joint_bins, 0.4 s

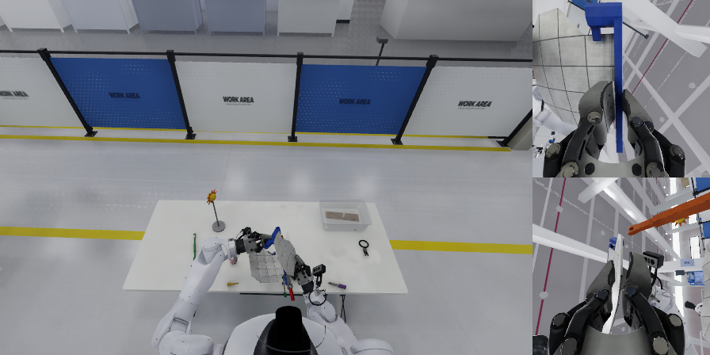R joints -90 -65 58 -105 48 -29 8, 427 -77 276, 83 40 38, 6 61 -79, 18. L joints 57 -60 -70 -101 -64 37 -40, 447 36 402, 25 -96 9, 47 20 86, 8. Camera -101 44 1323, 70 2 -71, 3 -100 0

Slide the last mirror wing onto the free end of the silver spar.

134 125 127 131 128 132 126 37 128 128 128 128 128 128 128 0
